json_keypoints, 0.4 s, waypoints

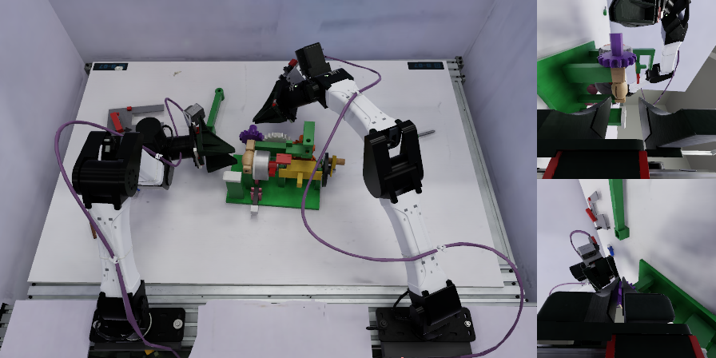R 492 51 109, 13 81 -57, -15 -55 -82, 5. L 378 114 117, 15 -99 0, -1 0 100, 49. Camera -155 3 955, 48 2 -88, 0 -100 -2
{"right": {"points": [476.0, -46.8, 177.3, 494.1, 57.6, 119.6, 490.2, 43.7, 98.8]}, "left": {"points": [360.4, 232.3, 116.8, 377.8, 113.6, 151.3, 378.3, 113.6, 82.4]}}

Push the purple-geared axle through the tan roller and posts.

{"right": {"points": [469.7, -44.6, 179.5, 487.7, 58.2, 119.4, 484.7, 47.1, 103.0]}, "left": {"points": [361.2, 231.9, 117.5, 378.4, 113.2, 152.3, 379.2, 113.2, 83.0]}}
